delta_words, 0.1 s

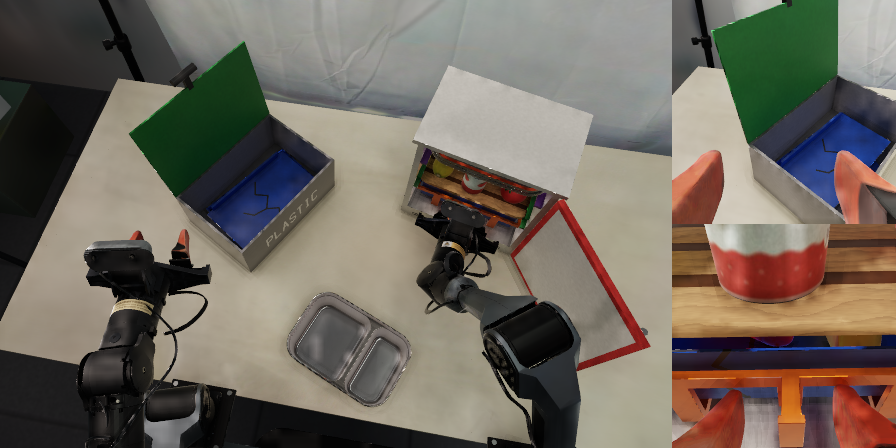R 264 898 447, 37 42 83, 91 0 -41, 49. L -260 657 284, -3 38 92, 100 2 2, 59. Camera 970, 0 90 43, 100 0 0

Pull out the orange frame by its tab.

R right 1 tipaway 0 close 11 L right 0 close 1
